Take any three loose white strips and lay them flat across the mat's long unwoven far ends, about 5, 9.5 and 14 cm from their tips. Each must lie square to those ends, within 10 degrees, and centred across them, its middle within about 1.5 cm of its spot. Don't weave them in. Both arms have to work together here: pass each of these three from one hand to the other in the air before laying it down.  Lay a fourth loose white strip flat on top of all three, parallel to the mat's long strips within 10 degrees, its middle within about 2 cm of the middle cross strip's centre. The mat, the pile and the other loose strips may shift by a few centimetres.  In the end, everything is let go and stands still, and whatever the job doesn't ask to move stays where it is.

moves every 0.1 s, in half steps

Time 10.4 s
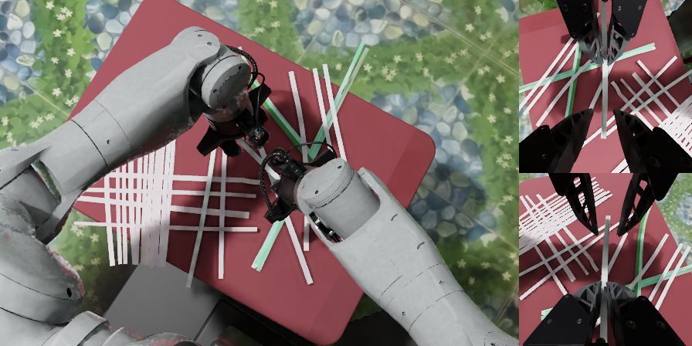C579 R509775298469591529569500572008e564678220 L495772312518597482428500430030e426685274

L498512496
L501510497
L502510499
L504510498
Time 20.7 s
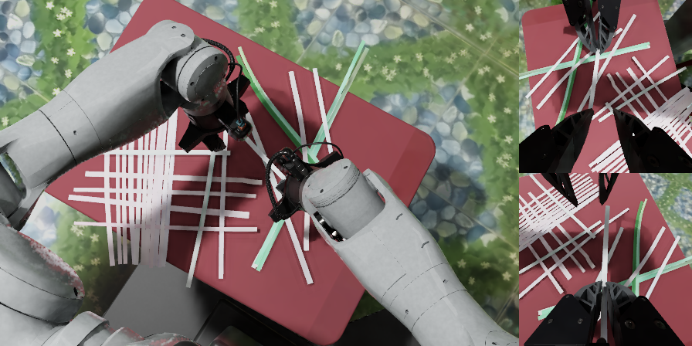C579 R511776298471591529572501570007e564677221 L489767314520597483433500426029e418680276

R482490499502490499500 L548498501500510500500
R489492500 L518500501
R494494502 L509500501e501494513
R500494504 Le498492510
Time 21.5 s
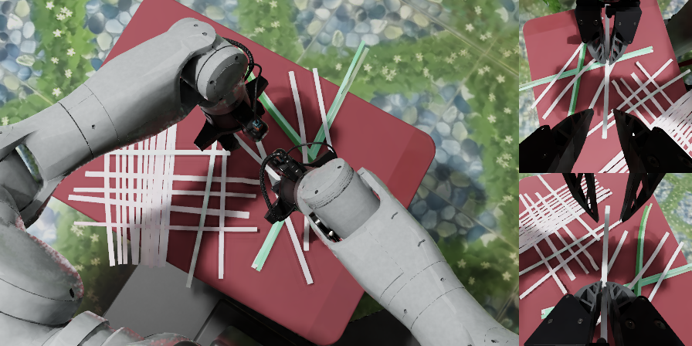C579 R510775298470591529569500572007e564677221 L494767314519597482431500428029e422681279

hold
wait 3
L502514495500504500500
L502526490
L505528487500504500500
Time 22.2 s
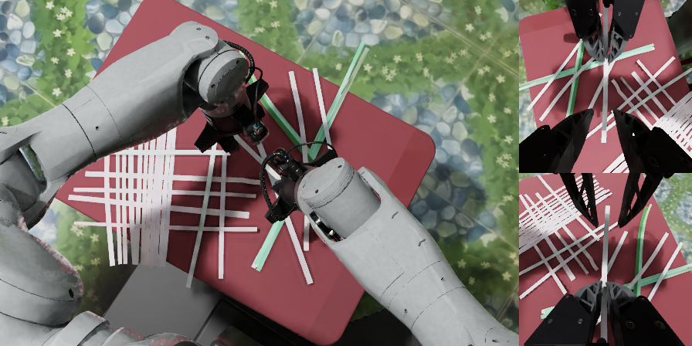C579 R510775298470591529569500572007e564677221 L494770313518597482430500429029e423681279

L504524490
L505520491499504498500
L504512494
L504508498
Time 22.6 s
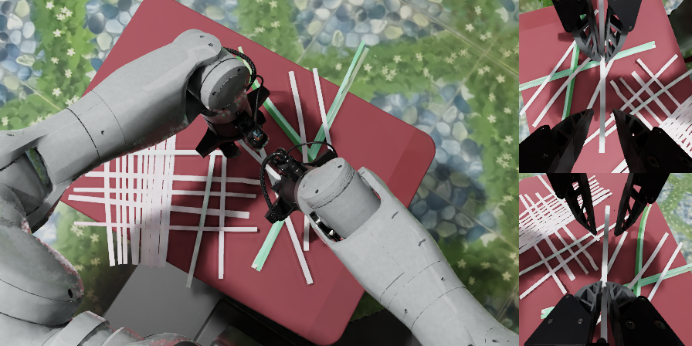C579 R510775298470591529569500572007e564677221 L494773312518597482429500430029e424682278

L504510498e501496508
L504512498e501496508
L498512501
L498510501
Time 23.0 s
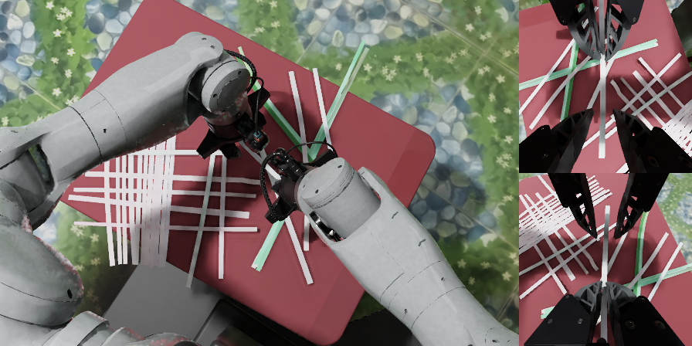C579 R510775298470591529569500572007e564677221 L494775312518597482429500430029e424681279

L502508499
L504504498500500500476
L504500498500500500476
L504500498500500500488
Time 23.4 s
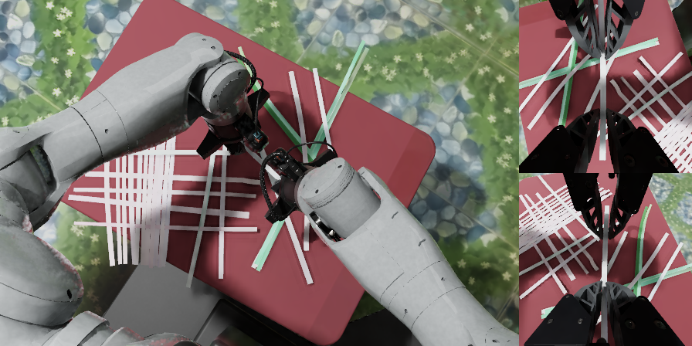C579 R510775298470591529569500572007e564677221 L494776312518597482429500430007e425682279

hold
hold
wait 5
R500500500500500500521
R500500500500500500521
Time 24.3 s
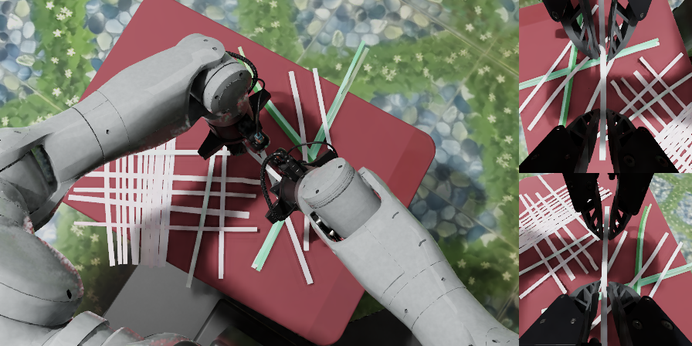C579 R510775298470591529569500572020e565677221 L495776312518597482429500430007e425682279

R501496497500500500512
R503490497
R509478492 L491500504
R515468489500502500500 L483502505500496500500
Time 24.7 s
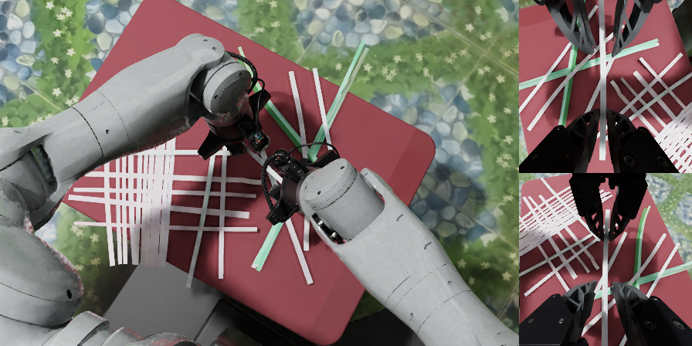C579 R510772297470591529569500572027e566676220 L494776312518597481429500430007e425682279

R518470486500512500500 L451506512502486499500
R520476485500520500500 L426508516502480499500
R513490479499528503500 L392514522501472502500
R514500481499536503500 L378516524501468502500
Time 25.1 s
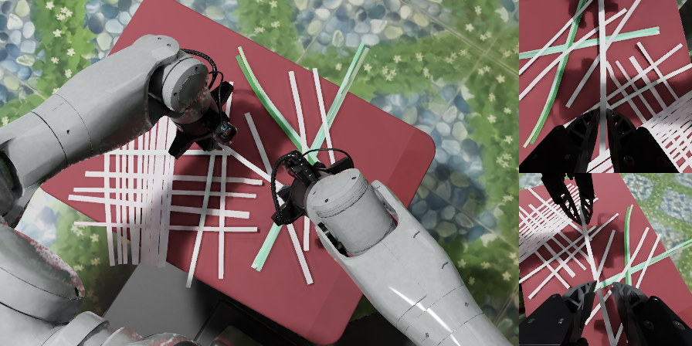C579 R515767296476591535581499559027e569678212 L478778316522596485441501419007e414678276

R510510478498540501500 L363518526499466503500
R508512479498540501500 L363516526499464503500
R505522476497540503500e475526463 L362516528501464502500
R506530478498540505500e474522470 L363516526501466502500
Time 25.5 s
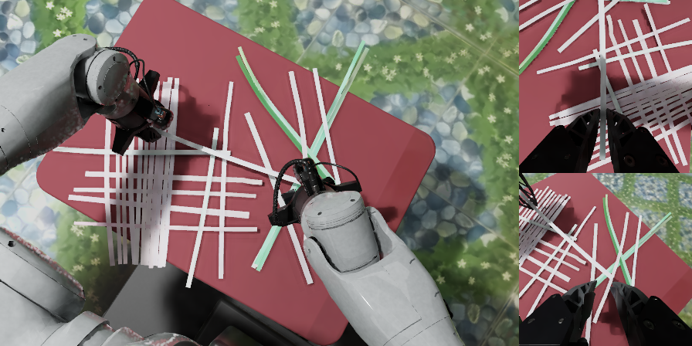C579 R518770293487591540595500532027e564684203 L452781321525596491464501407007e403673271

R509546481498536501500 L363518526501466502500
R508560479498538501500 L364516527501464502500e480492478
R506562478499534503500 L373514523499468503500e489498483
R504558479497530503500 L391514520501470502500
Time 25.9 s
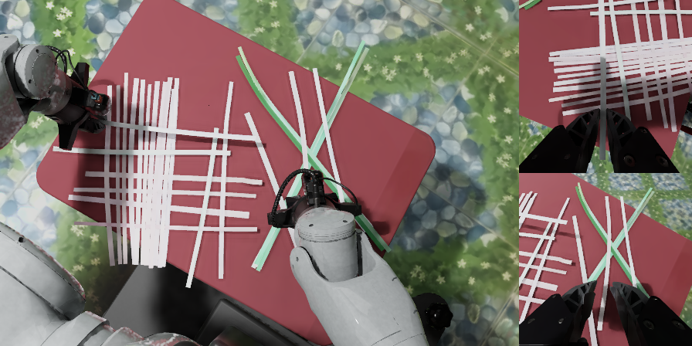C579 R521780290497590543600500507027e556689199 L427784326526596497486501401007e399671268

R504542483496520502500 L426510514501480502500
R500528489498512501500 L453506507500488500500
R499514494498506501500 L481502506
R498506494 L493500505
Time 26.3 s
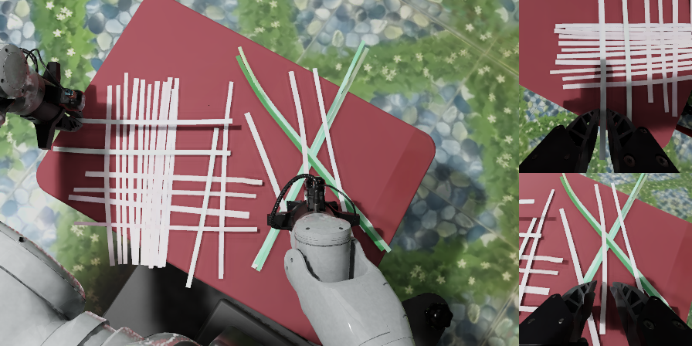C579 R522784289500591542600500499027e552690199 L418785327526597499494500400007e399670268

L500498504
hold
R498502496
hold
hold
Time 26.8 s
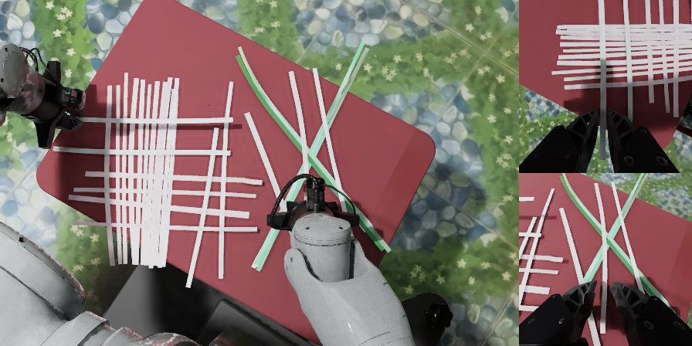C579 R522785289500591542600501499027e552690199 L418785328526596499494501400007e399671268

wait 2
R500514500 L499508498
R502524499 L498516496
R502524499 L499518494
R501518502 L499514494498502501500
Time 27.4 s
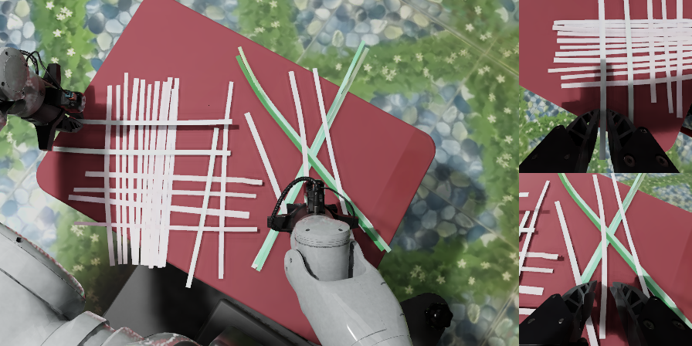C579 R522789288500591541600501498027e551691200 L418788327526596499494501400007e400672268

R499510503 L500508496
R501508502 L502508499
R501510502 L502512499
R501510502 L502512499
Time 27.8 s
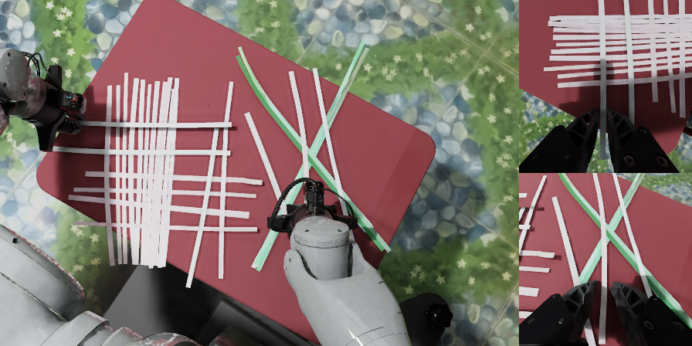C579 R522791288500591541600501498027e550691201 L418789327526597499493500400007e402673269

R499510503 L502512499
R499510503 L502512499
R501506502 L502510499
R501502502502500499479 L502504499500500500517
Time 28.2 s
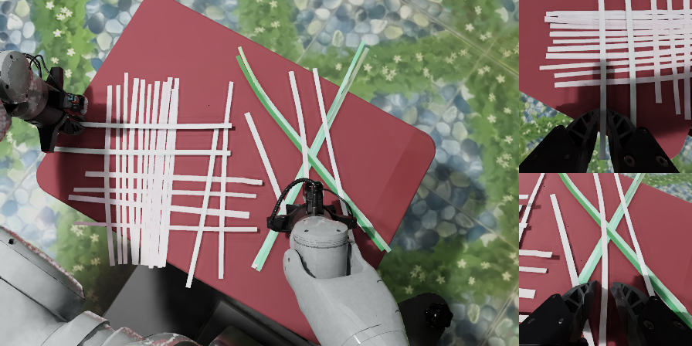C579 R522792289500591542600501498027e549691202 L418791327526597499494500400007e404674270

R500502500502500499479 L502500499500500500517
R499502498499500498490 L501500497500500500511
hold
hold
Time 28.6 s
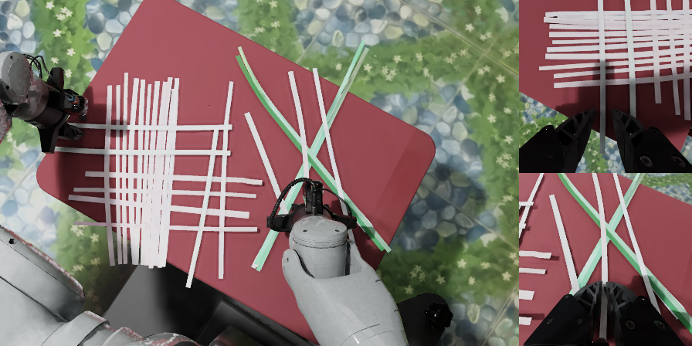C579 R522792289501591542600500498008e549691202 L418791327526597499493500400023e403673270

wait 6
R499494498 L501490502
R499486498 L501478502
R499470503 L510454498500504500500
R502456504500498500500 L524438494500508500500
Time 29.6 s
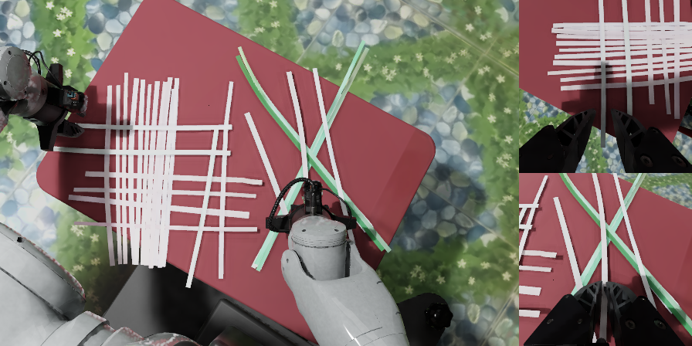C579 R521789288501591541600500499008e550690201 L420785327526597499493500400023e399670268

R496454510503488501500 L554428490500516500500
R493456514503482501500 L576424485500522500500
R490466517502472499500 L601432481500528500500
R485474521502464499500 L611444479500532500500
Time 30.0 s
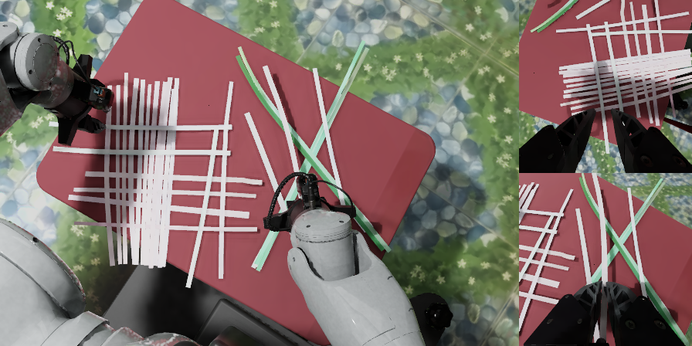C579 R518782290492591541599501516008e556688201 L436771324525597494478500403023e394665267

R488480523501462497500 L621464477499534498506
R487480525503462497500 L625476482501534497506
R489482524503460497500 L631488481501534497500e550544520
R490484524501460497500 L634496478499534498500e564552523
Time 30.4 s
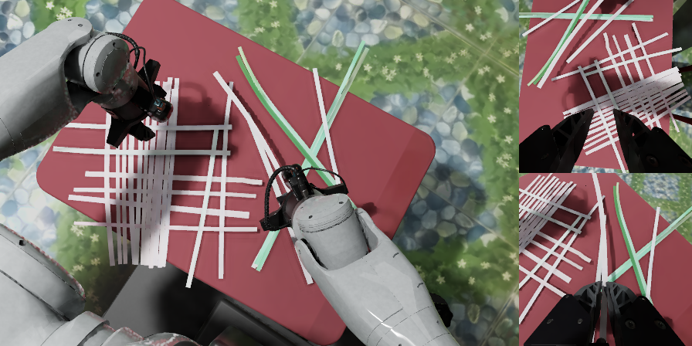C579 R513779293481591537590502544008e562684209 L460767319522597488454500411029e400670271

R491482525501462497500 L639496480499532498500
R488480527504460498500 L636496483501534497500
R487482525504464498500 L621496483501530497500
R492486523501470497500 L606498483499528498500
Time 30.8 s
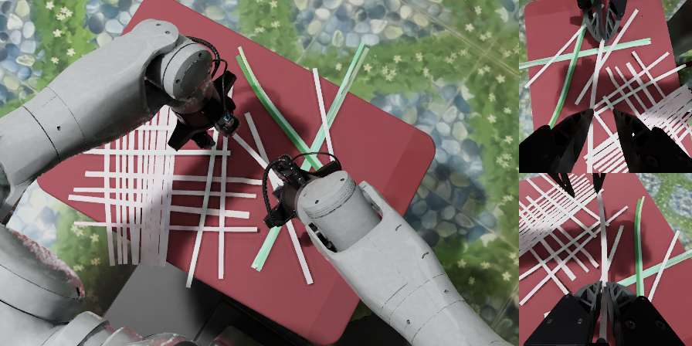C579 R511776296472591532577501564008e565678218 L483767316520597484438500422029e413678276

R494490518501480497500 L572498491500520500500
R498492516503488497500 L546498496500512500500
R499494507502494499500 L519500498
R501496506 L508500499
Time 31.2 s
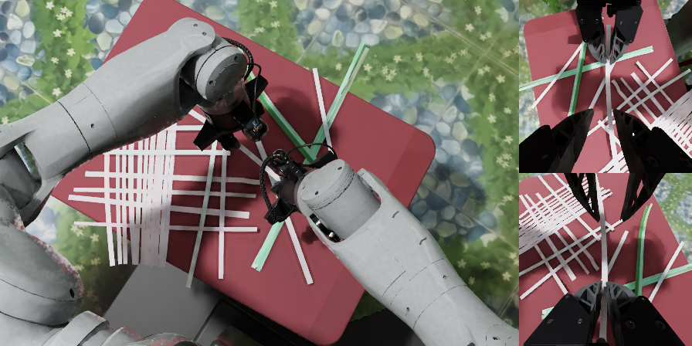C579 R509775298469591529570501572008e565676222 L494767314519597482431500428029e421680279

R500498504
R502498504
R500498504
R500498504
R500498504
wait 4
L499516494500494500500
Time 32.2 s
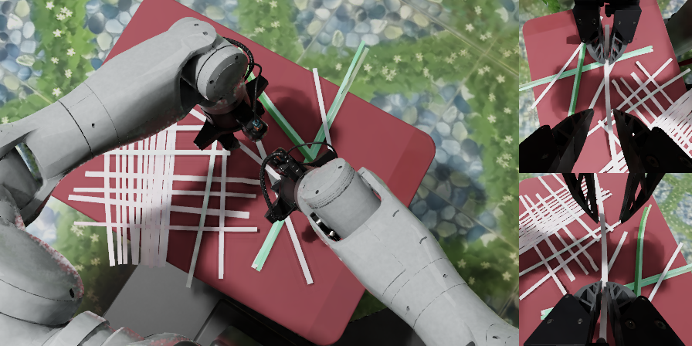C579 R509775298470591529570500572008e565676223 L494767314519597482431500428029e422680279

L502528488500490500500
L500530485500490500500
L499524487500492500500
L498518490
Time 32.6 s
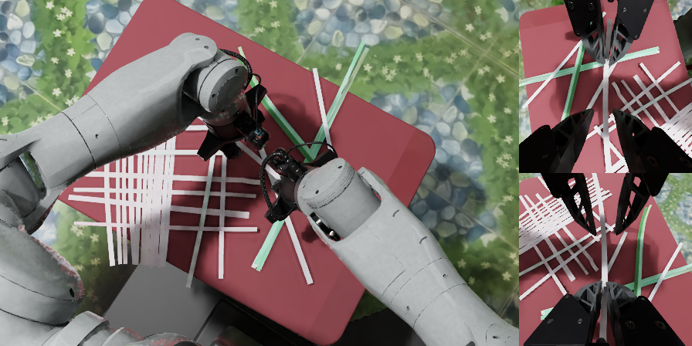C579 R509775298470591529570500572008e565676223 L494772312520597483434501424029e422682277

L498512494
L499512498
L499512498
L499512498
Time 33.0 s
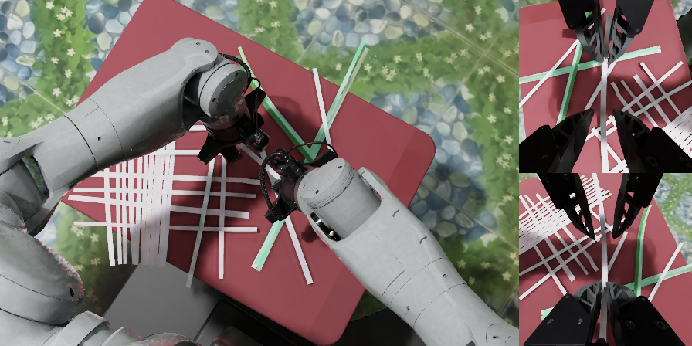C579 R509775298470591529570500572008e565676223 L494774311520597483435500424029e423683276

L500512500
L500512500
L501508502
L501502502500498500476
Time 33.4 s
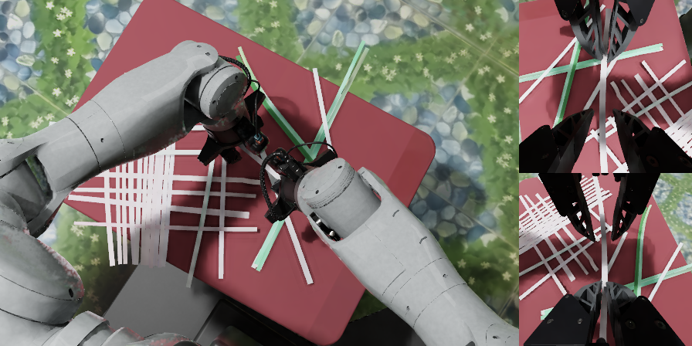C579 R509775298470591529570500572008e565676223 L494776311520597483435500424029e424683276

L501500502500498500476
L501500502500498500489
hold
hold
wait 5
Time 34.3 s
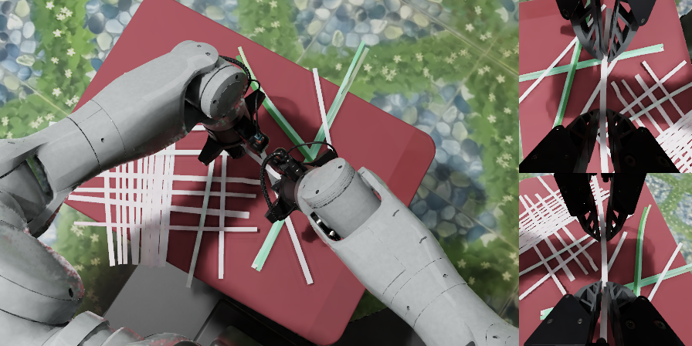C579 R510775298470591529570500572007e565676223 L494776311520597483436500423008e424683276

R499500498500500500521
R499500498500500500521
R501494497500500500513
R505490496
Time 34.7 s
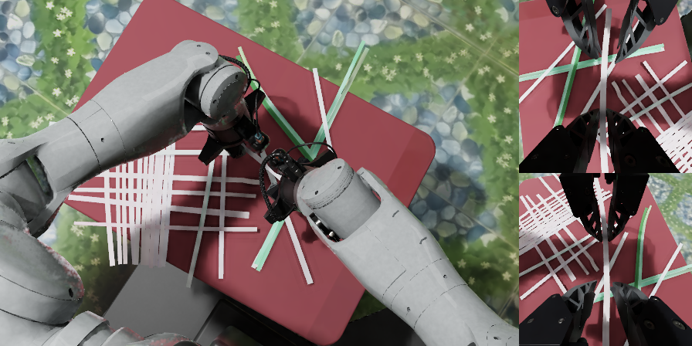C579 R509774298469591529569500572027e566675222 L494776311520597484436500423008e424683276

R513476490 L497502499
R522464486 L494502502
R535458474503506501500 L473506514500490500500
R545458463503512501500 L454508526500482500500
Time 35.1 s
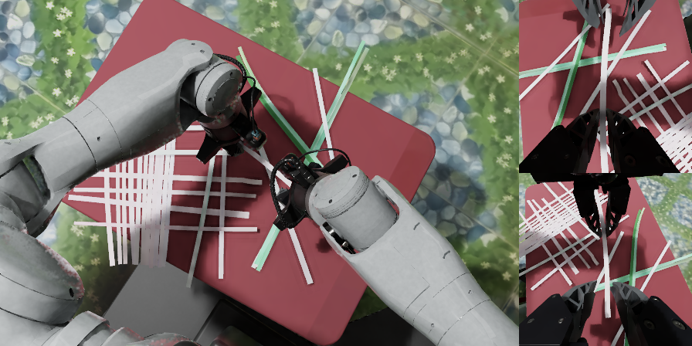C579 R514767294470590531571500570027e573673216 L492777313522596484439501420008e422683276

R558468447503516503500 L424514541501472502500
R564472440504518505500 L409518552501466502500
R570476434502520504500 L394522558499462503500
R570476435503520503500 L392520559501460502500
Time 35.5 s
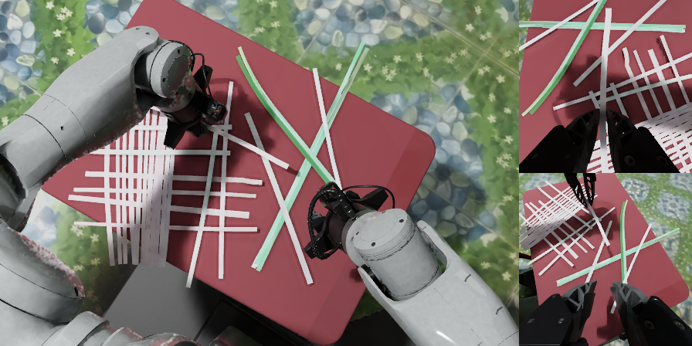C579 R528761282473589537580499560027e583670199 L474780324525596490461501408008e416680274

R570476435503520503500 L391520560501460502500
R571478433503522503500 L392520559499460503500
R565480442503520503500 L403518554501464502500
R555482446502516504500 L414516549500468500500
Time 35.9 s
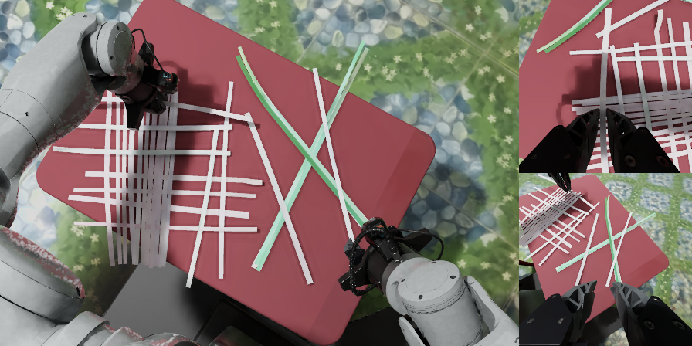C579 R540757272476587543587500549027e589664183 L457784334526597497485501401008e413679274

R539486464501510502500 L440510532500478500500
R527492476500506500500 L460504523501486502500
R509496490 L485502511
R505500496 L493500505
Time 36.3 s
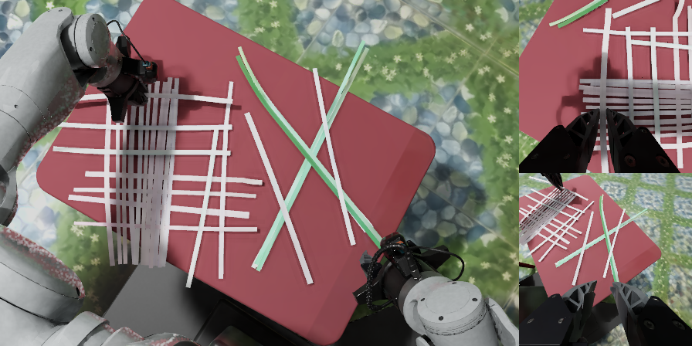C579 R546755266478587544589500545027e591660177 L448785339526597499496500400008e414679275

hold
hold
L502508499500502500500
L503516497
L504518494499504498500
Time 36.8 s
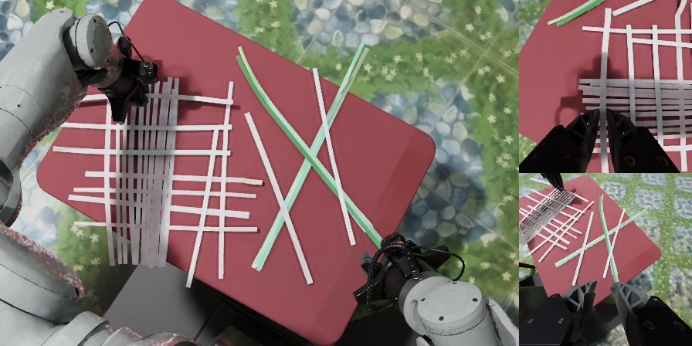C579 R546755266478587544590500545027e591660177 L448787339526597499496500400008e415679276

L502512495
L499510498
L502512499
L502512499
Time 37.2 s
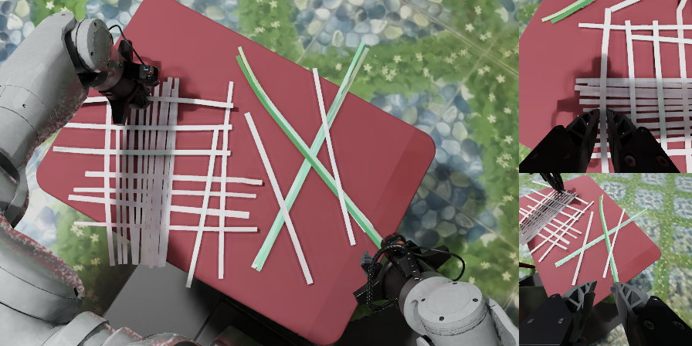C579 R546755266478587544590500545027e591660177 L448789338526596499495500400008e417680276

L502512499
L502512499
L501508497
L501504497500500500517
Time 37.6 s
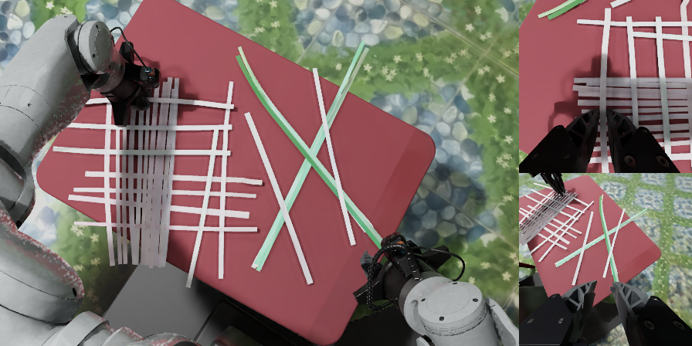C579 R546755266478587544590500545027e591660177 L448791338526596499495500400008e418680277

L502502499500500500517
L501500497500500500510
L500500500
hold
